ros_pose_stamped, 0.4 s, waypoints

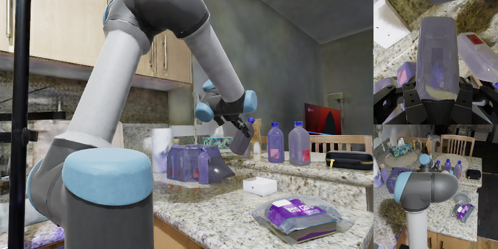R 689 250 255, 70 -5 -71, 43 83 37, 52. Camera -87 -286 271, 62 78 3, 78 -62 -3
pose: {position: {x: 0.6885, y: 0.2499, z: 0.2546}, orientation: {x: 0.281, y: 0.881, z: 0.092, w: 0.369}}
gripper: {position: 0.0517}

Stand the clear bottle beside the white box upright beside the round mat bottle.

pose: {position: {x: 0.7692, y: 0.2520, z: 0.2435}, orientation: {x: 0.132, y: 0.871, z: -0.043, w: 0.470}}
gripper: {position: 0.0120}
